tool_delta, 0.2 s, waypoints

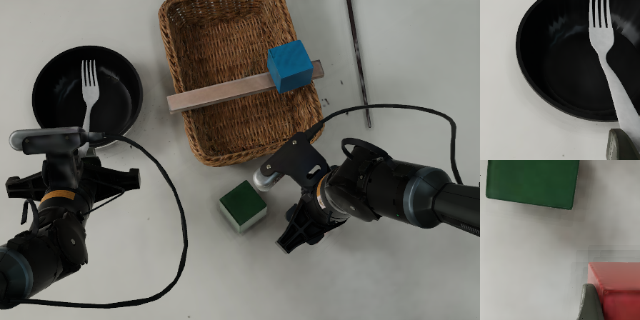R 102 846 229, -12 99 12, 72 0 70, 49. L -214 813 293, -5 68 73, 100 1 7, 16. Camera 913, 0 94 34, 100 0 0

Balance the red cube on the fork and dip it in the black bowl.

R550447467502503496489 L480513449481498517484
